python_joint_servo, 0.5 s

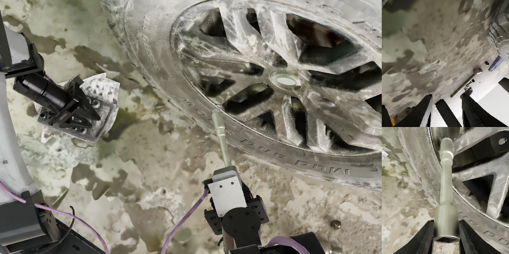R joints 45 114 16 70 9 -16, 275 6 334, 73 50 -48, 67 -68 31, 21. L joints 48 155 82 -46 36 6, 265 378 170, 17 -68 -71, 72 -40 56, 26. Camera 68 -33 1138, 30 19 -93, 54 -84 0
right.servo_j([0.785, 1.998, 0.271, 1.227, 0.159, -0.277])
right.gripper.move(0.021)
left.servo_j([0.841, 2.711, 1.436, -0.797, 0.621, 0.106])
left.gripper.move(0.026)

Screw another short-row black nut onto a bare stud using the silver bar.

right.servo_j([1.008, 1.700, 0.379, 0.585, 1.130, -0.224])
right.gripper.move(0.000)
left.servo_j([0.667, 2.768, 1.557, -0.290, -0.095, -1.025])
left.gripper.move(0.025)
